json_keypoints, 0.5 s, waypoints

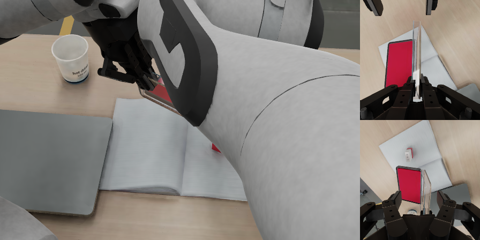R 318 -7 259, 18 23 -96, -90 42 -7, 60. L 349 95 209, -10 -41 -91, -90 43 -9, 6. Camera -228 -21 892, 59 6 -81, 10 -99 0
{"right": {"points": [296.6, -34.7, 373.8, 354.0, -23.5, 261.7, 282.1, 10.2, 256.5]}, "left": {"points": [361.3, 143.3, 317.9, 337.3, 100.2, 207.7, 360.8, 89.0, 210.1]}}

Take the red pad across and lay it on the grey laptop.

{"right": {"points": [282.3, -129.9, 413.5, 341.2, -119.8, 302.0, 268.9, -87.4, 295.2]}, "left": {"points": [365.1, 231.8, 300.8, 325.4, 205.1, 190.4, 337.5, 189.3, 191.6]}}
